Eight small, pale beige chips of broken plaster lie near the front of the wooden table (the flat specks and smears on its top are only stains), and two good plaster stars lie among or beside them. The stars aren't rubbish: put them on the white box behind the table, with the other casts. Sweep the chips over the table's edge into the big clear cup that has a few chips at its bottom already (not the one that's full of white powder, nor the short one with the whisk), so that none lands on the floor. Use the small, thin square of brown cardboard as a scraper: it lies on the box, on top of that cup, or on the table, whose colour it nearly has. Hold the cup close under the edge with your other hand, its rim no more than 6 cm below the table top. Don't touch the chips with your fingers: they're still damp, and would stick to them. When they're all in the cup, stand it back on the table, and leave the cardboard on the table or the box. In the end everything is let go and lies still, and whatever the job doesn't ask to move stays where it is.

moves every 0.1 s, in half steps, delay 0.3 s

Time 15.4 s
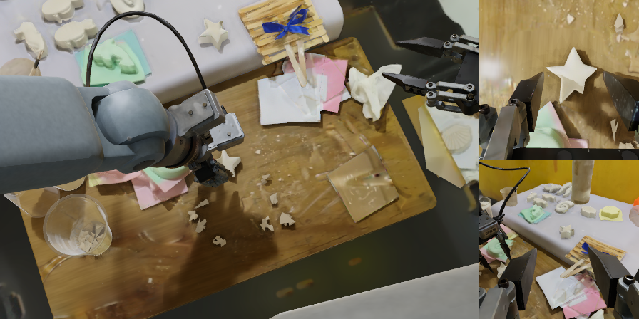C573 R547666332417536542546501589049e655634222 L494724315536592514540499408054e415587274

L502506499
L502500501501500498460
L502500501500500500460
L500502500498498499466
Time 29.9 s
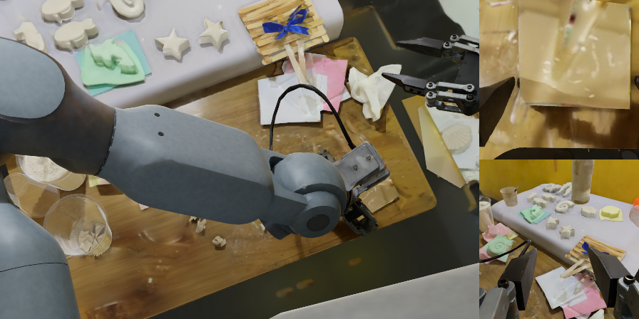C573 R547666332417536542546501589049e655634222 L548731304539589523552499415102e441620295

L498500501500500500485
L498500499500500500485
L500500500500500500485
L500488500
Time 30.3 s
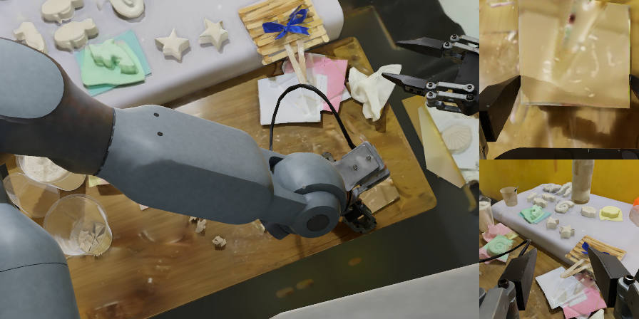C573 R547666332417536542546501589049e655634222 L548731304539589523552498415092e441619295

L500476500
L502458501
L502448501
L504452501
L504462501
L502480501
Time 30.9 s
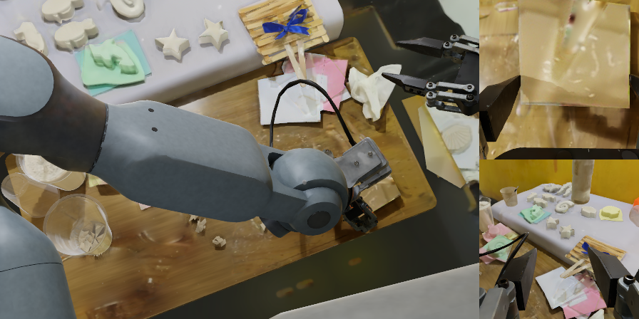C573 R547666332417536542546501589049e655634222 L547726304539589522553498415092e440616294

L501492502e494506498
Le494510498
hold
hold
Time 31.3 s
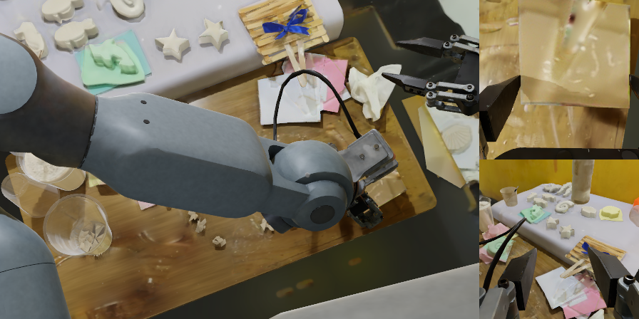C573 R547666332417536542546501589049e655634222 L547720304539589523552499415092e439612294

hold
R487494496496502501479 L488492499503500497490
R472490490494502500479 L475484501505498495490
R450482480494498500484 L455476498507496491490
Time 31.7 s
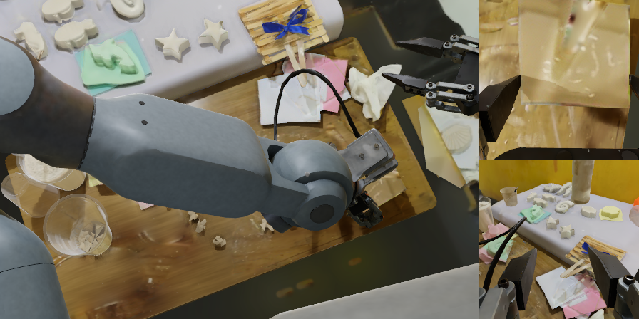C573 R547666332417536542546501589049e655634222 L548720304539589523552499415092e437613293

R434476476492498500500 L442468499510494488490
R437476474492498500500 L441472496507494490490
R435478472491498502500 L444472493507496490490
R433478471491498502500 L441468496510496488490
